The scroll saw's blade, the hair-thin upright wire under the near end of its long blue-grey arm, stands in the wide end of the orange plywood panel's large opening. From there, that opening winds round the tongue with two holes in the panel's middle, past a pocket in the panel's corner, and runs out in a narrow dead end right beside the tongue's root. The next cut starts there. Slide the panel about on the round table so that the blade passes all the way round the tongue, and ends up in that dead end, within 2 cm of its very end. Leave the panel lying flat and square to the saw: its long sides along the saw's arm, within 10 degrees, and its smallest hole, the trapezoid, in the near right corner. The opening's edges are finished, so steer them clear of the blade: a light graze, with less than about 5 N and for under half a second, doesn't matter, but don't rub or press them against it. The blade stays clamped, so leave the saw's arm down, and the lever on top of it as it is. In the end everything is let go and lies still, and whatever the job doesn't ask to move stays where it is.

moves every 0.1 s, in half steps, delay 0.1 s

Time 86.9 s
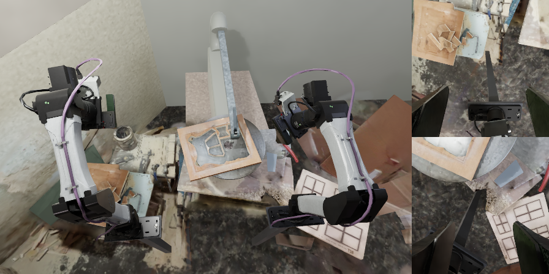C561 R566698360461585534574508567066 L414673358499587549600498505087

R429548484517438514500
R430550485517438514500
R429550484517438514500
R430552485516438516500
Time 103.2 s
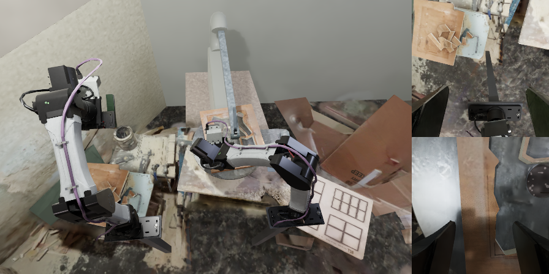C561 R506743366496572569599495511066 L413673358499587549600499505087

R503520482488498502500
R504498483490498501500
R507476486492500499500
R509454489493502498500
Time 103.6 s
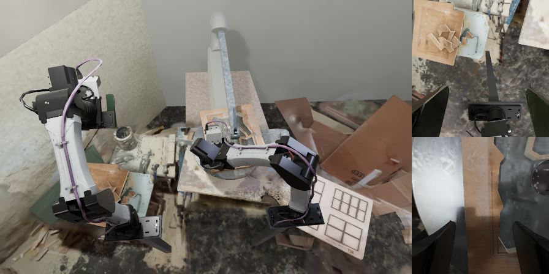C561 R505744365494574567599497512066 L413673358499587549600499505087

R505432493
R502438490498490501500
R509456482497478500500
R524476472496462495500
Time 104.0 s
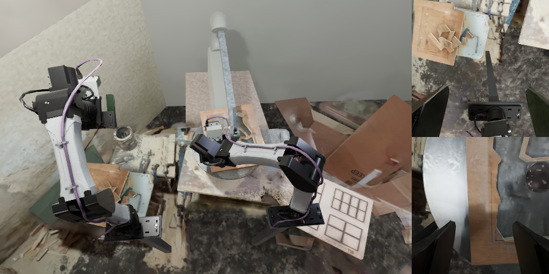C561 R505735364491574567599499514066 L413673358499587549600499505087

R534494466496450493500
R538500468498444494500
R533494475499440498500
R533490480501438502500
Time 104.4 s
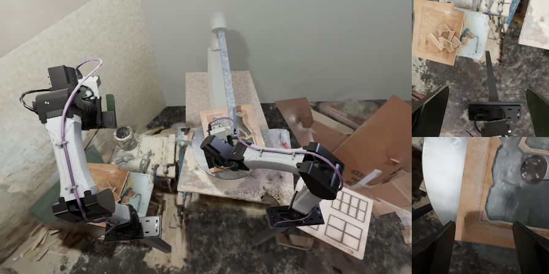C561 R511734358479576561594497535066 L413673358499587549600499505087

R530492480501436502500
R530496480501434502500
R530498480500434503500
R530500480500432503500
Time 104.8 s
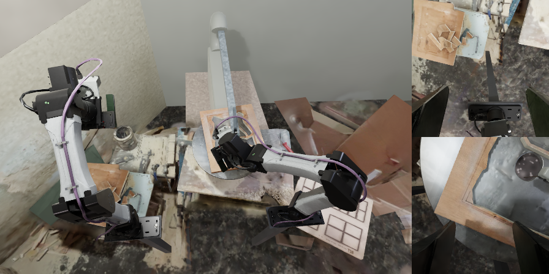C561 R518732355463576553581498559066 L413673358499587549600499505087

R530500477501432504500
R530502477501430504500
R532506473501428504500
R534508472500428503500
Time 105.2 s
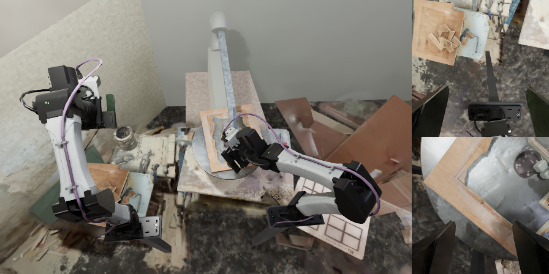C561 R526731354449576541562499578066 L413673358499587549600499505087

R539514465497426500500
R542516462496426501500
R543518461494424500500
R539518462494426502500
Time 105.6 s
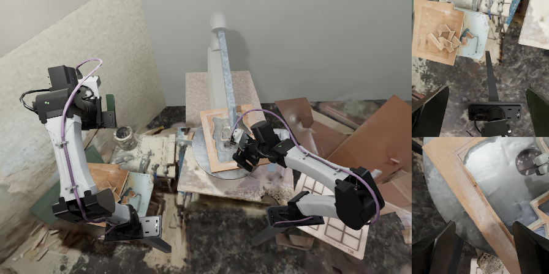C561 R533732354440575526538498593066 L413673358499587549600499505087

R530514464493432504500
R519510473494442505500
R512504480494448508500
R507504484494454508500
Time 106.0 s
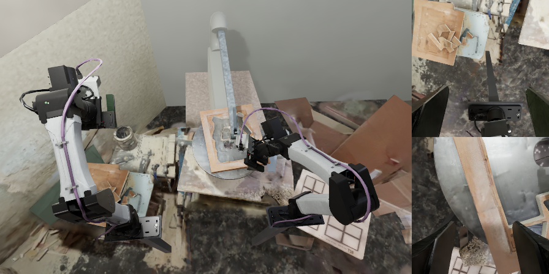C561 R540735352436576509512498599066 L413673358499587549600499505087

R506504485492458506500
R504504486492464506500
R501504486491466508500
R499506490490468506500
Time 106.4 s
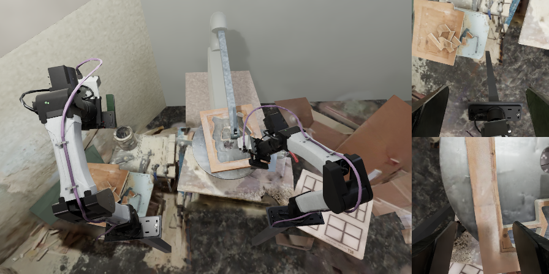C561 R542736353435576499494497600066 L413673358499587549600499505087

R497504490490474506500
R496502485490482506500
R496500480488490507500
R495498481488494507500
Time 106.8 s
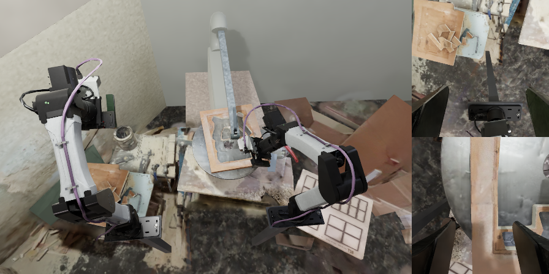C561 R543737354436577492483496598066 L413673358499587549600499505087

R495498481485496507500
R495498481485498507500
R496498485488498505500
R497498490493498504500
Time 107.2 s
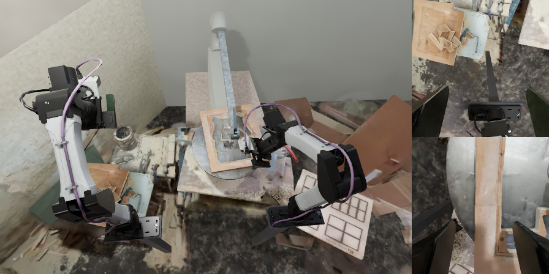C561 R543737353435575489481498598066 L413673358499587549600499505087

R498498494
hold
hold
hold
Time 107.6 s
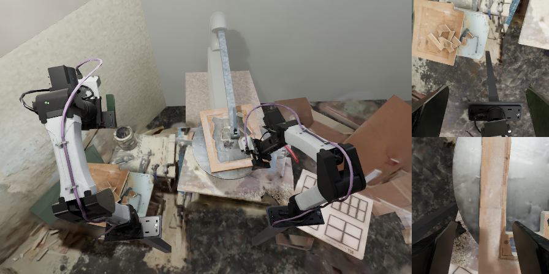C561 R542736352434574486480500598066 L413673358499587549600499505087

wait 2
R503502510500502500500
R507504518499504498500
R507508520
R504510515
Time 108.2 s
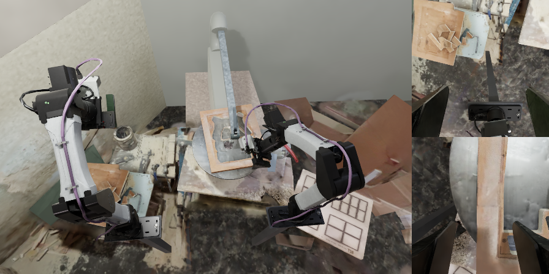C561 R543737353434574487482501598066 L413673358499587549600499505087

R502516506
R502520506
R501526504
R501530504
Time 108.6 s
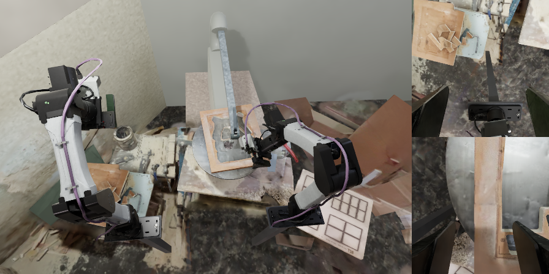C561 R543738354434574486482503598066 L413673358499587549600499505087

R501528502
R503530497
R502530496
R502530496
